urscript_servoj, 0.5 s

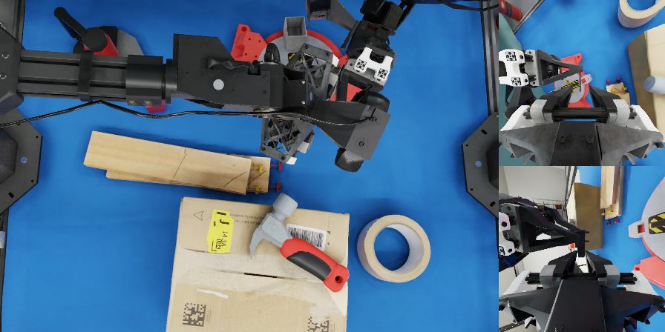R joints -43 14 32 64 87 -44, 45 -135 155, -87 37 -34, 33 -8 -94, 16. L joints 2 25 -15 11 57 24, 47 -85 167, 21 -37 -90, -86 36 -35, 36. Camera -178 7 784, 23 0 -97, 2 -100 1
servoj([-0.7528, 0.2359, 0.5499, 1.1130, 1.5157, -0.7670]) # right
rq_move(193) # right
servoj([0.0308, 0.4377, -0.2624, 0.1901, 0.9909, 0.4169]) # left
rq_move(119) # left

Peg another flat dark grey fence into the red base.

servoj([-0.7528, 0.2358, 0.5489, 1.1139, 1.5157, -0.7670]) # right
rq_move(255) # right
servoj([0.0331, 0.4433, -0.2659, 0.1822, 0.9968, 0.4216]) # left
rq_move(255) # left
